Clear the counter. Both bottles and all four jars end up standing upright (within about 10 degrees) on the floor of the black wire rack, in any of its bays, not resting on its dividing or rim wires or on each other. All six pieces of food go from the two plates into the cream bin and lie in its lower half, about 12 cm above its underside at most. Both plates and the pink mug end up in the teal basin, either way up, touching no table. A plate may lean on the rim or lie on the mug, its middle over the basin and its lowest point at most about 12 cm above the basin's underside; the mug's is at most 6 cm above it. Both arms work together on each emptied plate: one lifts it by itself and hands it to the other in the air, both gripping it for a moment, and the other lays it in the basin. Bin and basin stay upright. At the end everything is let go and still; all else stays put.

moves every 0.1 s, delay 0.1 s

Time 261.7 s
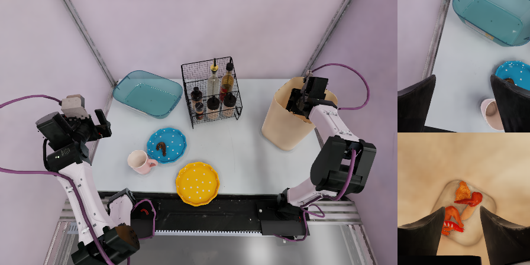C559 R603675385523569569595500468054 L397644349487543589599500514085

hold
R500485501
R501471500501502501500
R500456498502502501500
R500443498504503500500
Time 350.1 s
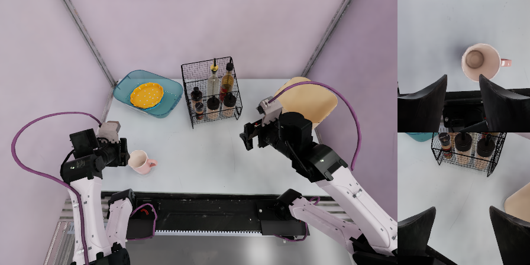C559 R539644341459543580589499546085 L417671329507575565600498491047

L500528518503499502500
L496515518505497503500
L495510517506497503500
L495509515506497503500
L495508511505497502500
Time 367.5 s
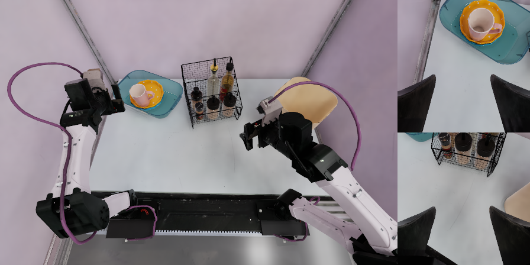C559 R539644341459543580589500546085 L405645374489550586599500513085

done
